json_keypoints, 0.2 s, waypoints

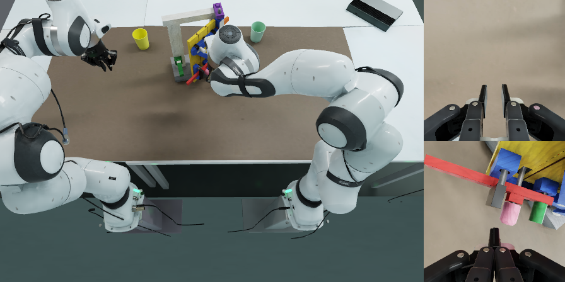R 472 2 152, 29 18 -94, 89 -41 20, 0. L 451 424 235, 9 1 -100, 8 -100 0, 22. Camera -226 3 1034, 40 0 -92, -1 -100 0
{"right": {"points": [437.0, -19.2, 265.3, 462.7, 6.0, 150.4, 480.5, -2.2, 154.4]}, "left": {"points": [439.8, 423.4, 354.3, 452.8, 403.5, 234.8, 449.6, 445.4, 234.8]}}

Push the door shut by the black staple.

{"right": {"points": [423.3, -39.3, 249.6, 449.1, 7.9, 141.9, 466.1, -2.7, 143.2]}, "left": {"points": [439.8, 423.4, 354.2, 452.9, 403.6, 234.7, 449.6, 445.5, 234.8]}}
